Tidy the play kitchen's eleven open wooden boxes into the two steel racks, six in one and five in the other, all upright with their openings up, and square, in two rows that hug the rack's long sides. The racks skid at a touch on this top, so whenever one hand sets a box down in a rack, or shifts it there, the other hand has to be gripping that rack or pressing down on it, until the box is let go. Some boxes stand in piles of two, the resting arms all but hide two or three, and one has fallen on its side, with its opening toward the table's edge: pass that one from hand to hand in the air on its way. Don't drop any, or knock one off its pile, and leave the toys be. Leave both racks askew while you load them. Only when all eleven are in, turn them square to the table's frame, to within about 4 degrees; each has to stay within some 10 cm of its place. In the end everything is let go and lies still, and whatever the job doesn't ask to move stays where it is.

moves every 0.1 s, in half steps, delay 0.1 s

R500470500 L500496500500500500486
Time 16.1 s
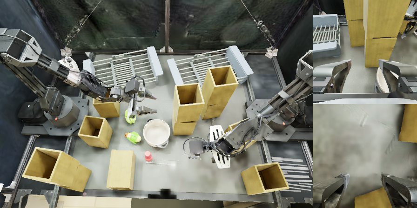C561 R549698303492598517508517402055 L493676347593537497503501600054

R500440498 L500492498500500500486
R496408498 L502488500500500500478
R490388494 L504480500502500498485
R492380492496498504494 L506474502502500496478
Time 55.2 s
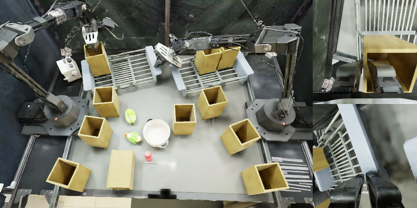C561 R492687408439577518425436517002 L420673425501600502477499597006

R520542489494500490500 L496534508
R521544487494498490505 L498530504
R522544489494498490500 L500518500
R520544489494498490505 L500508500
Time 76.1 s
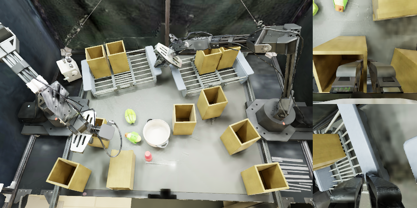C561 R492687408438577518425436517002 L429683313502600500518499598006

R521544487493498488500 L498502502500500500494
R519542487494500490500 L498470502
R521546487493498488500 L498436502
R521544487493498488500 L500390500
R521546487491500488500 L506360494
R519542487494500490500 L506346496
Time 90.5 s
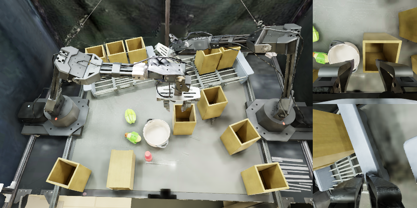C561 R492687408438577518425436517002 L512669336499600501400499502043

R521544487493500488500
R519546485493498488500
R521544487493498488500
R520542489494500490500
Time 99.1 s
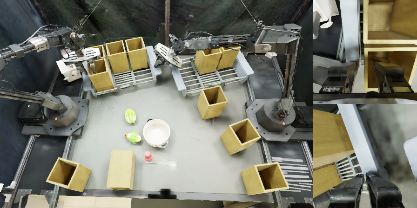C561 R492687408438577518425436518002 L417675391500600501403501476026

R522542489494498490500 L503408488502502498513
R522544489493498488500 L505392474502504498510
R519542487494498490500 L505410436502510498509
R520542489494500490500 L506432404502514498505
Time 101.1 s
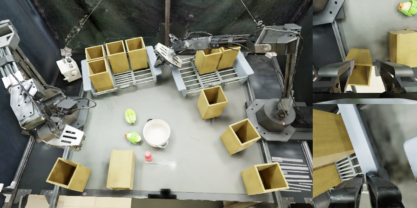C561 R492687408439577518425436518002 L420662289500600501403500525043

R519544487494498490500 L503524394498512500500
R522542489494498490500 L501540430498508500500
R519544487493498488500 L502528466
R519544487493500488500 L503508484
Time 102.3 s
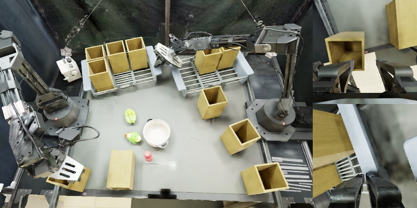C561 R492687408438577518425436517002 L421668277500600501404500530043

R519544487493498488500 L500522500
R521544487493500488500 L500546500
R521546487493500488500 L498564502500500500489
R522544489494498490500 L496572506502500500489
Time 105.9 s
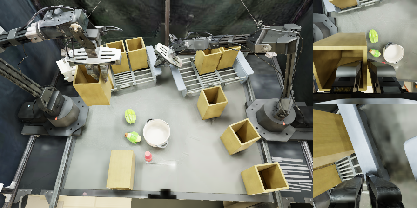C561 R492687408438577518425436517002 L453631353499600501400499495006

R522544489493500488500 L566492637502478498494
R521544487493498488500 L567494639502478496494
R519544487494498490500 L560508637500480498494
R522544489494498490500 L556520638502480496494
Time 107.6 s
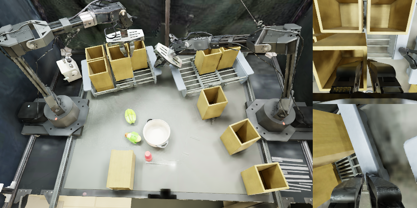C561 R492687408438577518425436517002 L464662402498600500403498476006

R521544487494498490500 L500496504
R520542489494500490500 L500494504
R521546487493500488500 L500494502
R522542489493500488500 L500496502
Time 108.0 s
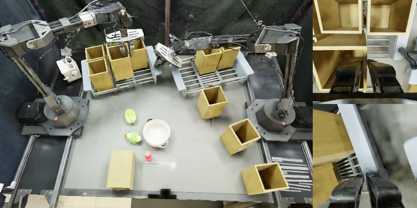C561 R492687408438577518425436517002 L464662402498600500403498476006

R519544487493498488500 L502496500
R522544489493498488500 L502494502
R519544487493498488500 L502496500
R521544487493498488500
R519544487492498490500 L502496502
R521546487492500490500
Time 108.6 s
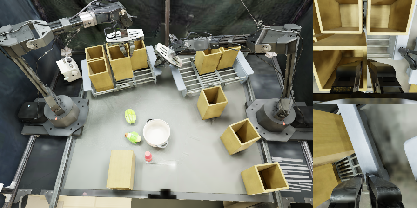C561 R492687408438577518425436517002 L464662402498600500403498476006

R521544487494500490500
R519546487493498488500
R521546485493498488500
R522544489493500488500 L494498502
R522544489493500488500 L486500503
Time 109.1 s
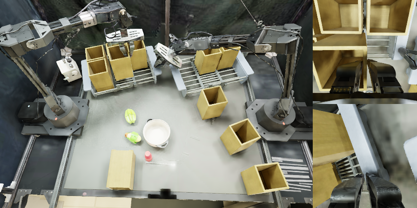C561 R492687408438577518425436517002 L464662402499600501403499476006

R521544487493498488500 L486514503
R522544489494498490500 L490532498
R521546487493498488500 L492542496
R519544487494498490500 L494546494
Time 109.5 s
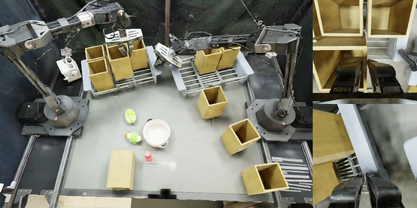C561 R492687408438577518425436517002 L463665403500600502403501476006

R521546487491500488500 L492550492
R521544487493500488500 L487552487
R521544487493498488500 L487552487
R520542489494498490500 L489550484
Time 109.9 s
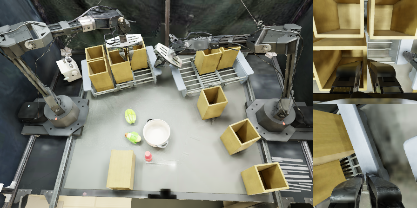C561 R492687408439577518425436517002 L462670402500600502403501476006

R521546487493498488500 L491544488
R519542487494498490500 L494540490
R522546489491500488500 L496532492
R522544489493500488500 L494524492
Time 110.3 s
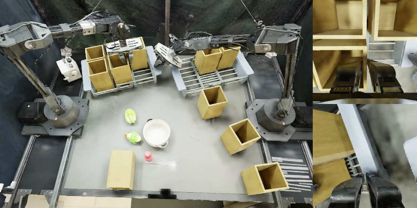C561 R492687408439577518425436517002 L462674402501600503403502477006

R519544487494498490500 L496520490
R519544487494498490500 L494520490
R521544487494498490500 L494520490
R522544489493500488500 L496520490
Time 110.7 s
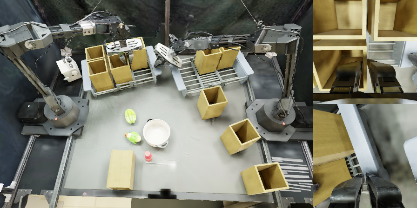C561 R492687408438577518425436517002 L461675402501600502403501477006

R522546489493500488500 L496516492
R520544489494500490500 L498510496
R519544487494498490500 L498506496
R519544487493498488500
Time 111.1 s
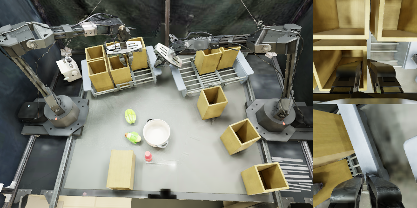C561 R492687408438577518425436517002 L461677401499600501403499476006

R521544487493498488500
R520542489494500490500
R522546489492500490500 L502500500500500498518
R522544489492500490500 L500502498500500498518
R522544489493498488500 L500500498500500498514
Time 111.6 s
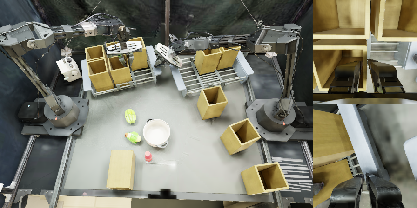C561 R492687408438577518425436518002 L461677401499600501403500476021

R519544487493498488500
R521544487493498488500
R522544489494500490500
R519544487494500490500
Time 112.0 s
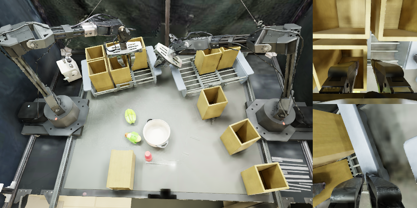C561 R492687408438577518425436517002 L461678401500600501403500476023

R520542489494500490500 L500468502500500500507
R522544489493500488500 L500438500500500500507
R522544489493500488500 L502404500502500498513
R520542489494498490500 L502386494504500498510
R519542487494498490500 L498406450510504500509
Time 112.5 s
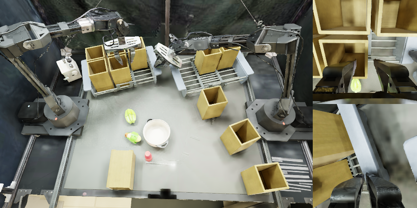C561 R492687408438577518425436518002 L460665400499600500403499476038

R521546487493498488500 L494432408516506499505
R520514489494500490500 L492466372522510499500
R521488487493500488500 L485494357522510503500
R531466479494498490505 L483508355524512503500
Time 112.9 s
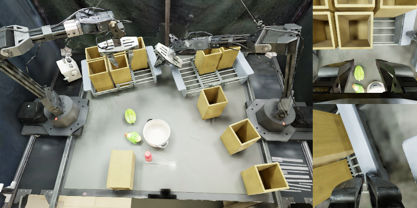C561 R494687406442580516423440519002 L459657376499599512402502479043

R537444474500496494500 L483514359524512503500
R536416452510488494505 L481516359524512503500
R535404428518478491505 L481516359524512505500
R531402400525466487506 L479516357524512505500
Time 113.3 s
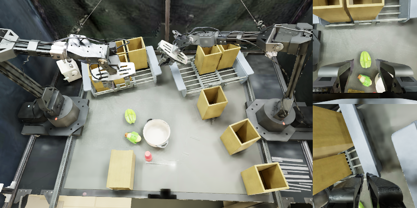C561 R499676401444581516419442511005 L457659353500597524401504484043

R527408385529460485505 L481518357526512507500
R526412381531458485507 L483520359526510507500
R527414385531458483505 L487516356526510505500
R529416385531458483507 L487514356526510503500
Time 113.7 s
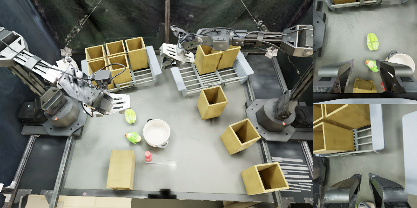C561 R503660380448583517415451479013 L453662326500593537400503491043

R527416389533458482505 L489514354526510503500
R523408391533458484507 L489514354526508503496
R523406391535458484505 L487514352526508503500
R523408391535458484507 L490512378520506503500
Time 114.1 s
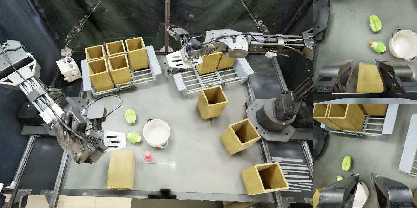C561 R507646360452585520420467449022 L451665299501587550400502497040

R523408391535458484505 L492508406516504501500
R523408393533458484507 L494506424514502501500
R523408393533458484505 L497506426514502501500
R520422409529464487506 L494506424514504501500
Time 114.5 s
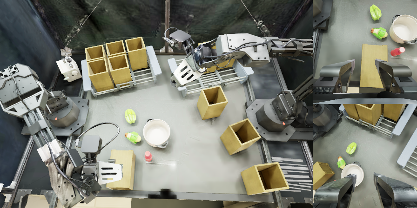C561 R511630340454585525436488424031 L449666284501582557400501500040

R516442421525470487500 L493506426514504499500
R508470458516484491500 L493506426512504499500
R503492484506496496500 L493504426512502499500
L495522440510502502500
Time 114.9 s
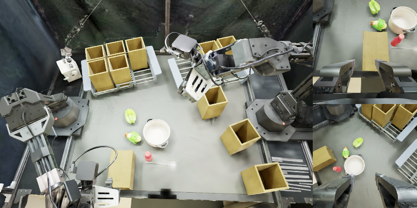C561 R513622330454585527447499415034 L448668270502578563400501503040

R496504504 L496538454510502502500
R496506506 L498548462508502500500
R496504506 L496552462508502500500
R498502504 L499558478
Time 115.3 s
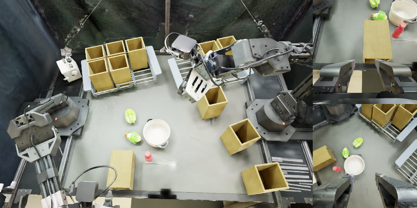C561 R513622330454585528447499415034 L447677263502575567400499505040

L500562494
L502566506
L503570512
L501570512
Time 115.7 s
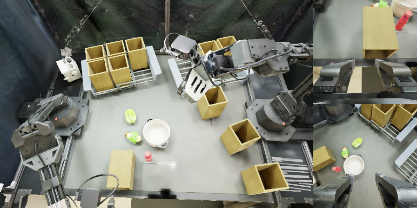C561 R513622330455585528447500415034 L447688262504574567400500505040

L501572512
L500548510
L502522508
L502506506
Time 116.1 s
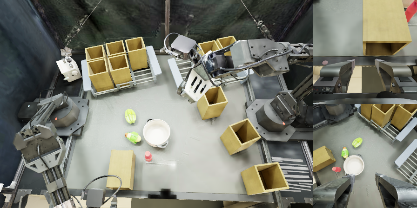C561 R513622330455585528446499416034 L447697262504574567400500506040

L504502506
L502500506
L502500506
L502500506
L502498504
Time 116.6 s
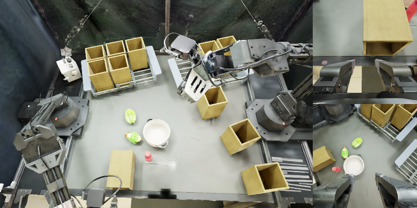C561 R513622330455585528446500416034 L447697263503574567400500505040

L502498504
hold
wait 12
L503506512502500500500
L503514524506500500500
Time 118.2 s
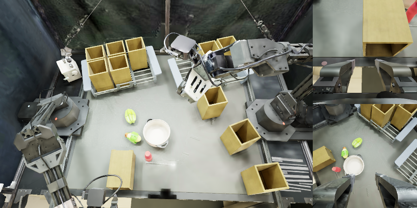C561 R513622330455585528446499416034 L447698264503573568400500505040

L504516536512500499494
L504516540516502499494
L504512540516502497492
L502516540518500499495
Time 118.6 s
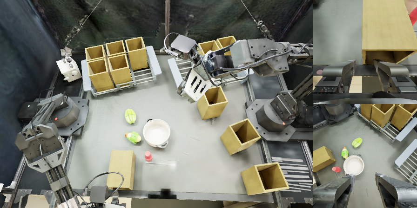C561 R513622330455585528446499416034 L447701271504566575400499505031

L502512534516500499494
L501508530514500499500
L499504518510500500500
L498502510
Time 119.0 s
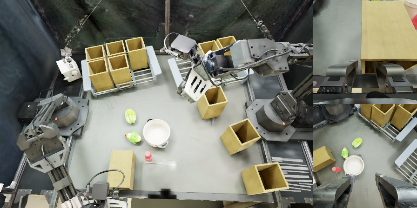C561 R513622330455585528446499416034 L448702275504561579400500505026

L498502504
hold
L500502504
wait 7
L500500500500500500473
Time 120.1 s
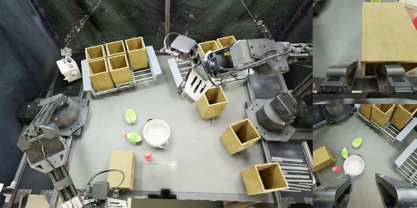C561 R513622330455585528446499416034 L448702275504560580400499505026

L500500500500500500473
L500500500500502500487
L500498498500502500495
L500500498500502500494
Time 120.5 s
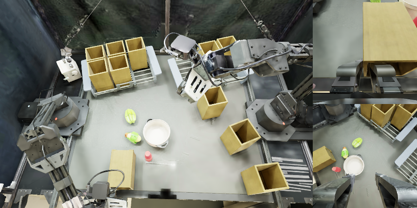C561 R513622330455585528446499416034 L448702276504560580400499505006

L500500498498500500494
L502464496
L500430494
L510380502490496494494
L522342505477490487494
L541332522461482478494
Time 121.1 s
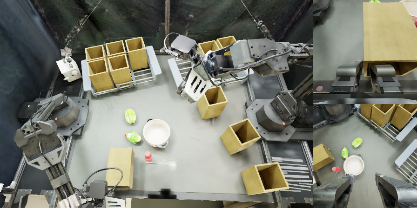C561 R513622330455585528446499416034 L448689276503562578400501503006

L552340542453474474494
L562352551445468471494
L563362555441468471494
L563374555440468469494
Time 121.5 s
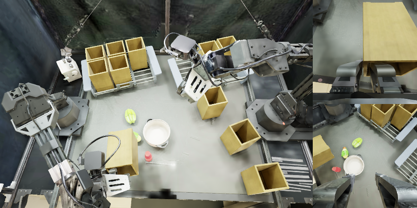C561 R513622330455585528446499416034 L458664284503582557402514484006

L561384555440468469494
L561398555440468469494
L561406555440468469494
L561418557440470469494
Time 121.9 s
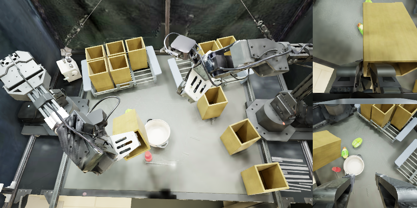C561 R513622330455585528446499416034 L469646295510596527411521459006

L561426559442470469494
L561440557442468469494
L559452559442468469494
L561464559440468469494
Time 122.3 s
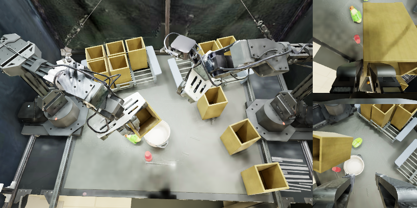C561 R513622330455585528446499416034 L480637306525597497425518436006

L561474559440468467494
L572484551442470469494
L584488540444472469494
L583492512463482478494
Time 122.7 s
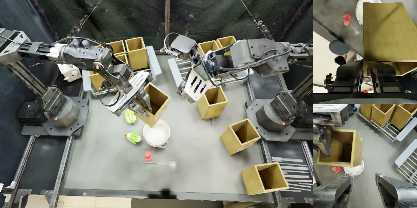C561 R513622330455585528446499416034 L491636317544586473442504419006

L578488488479490485494
L549494478492498492494
L529490481494500494494
L515486485496502496494
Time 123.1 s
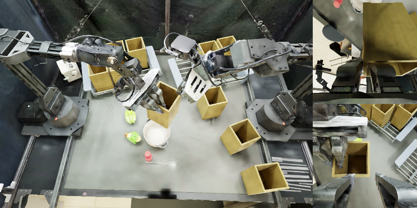C561 R513622330455585528446499416034 L499636318549582469446501416006

L511486485
L512488489
L511488487
L508490490
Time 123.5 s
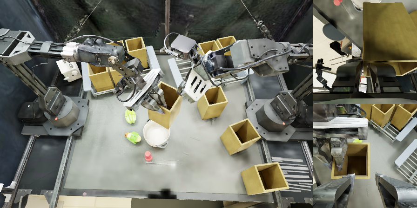C561 R513622330455585528446499416034 L500635317550581468446500416006

L504494492
L502496496
hold
hold
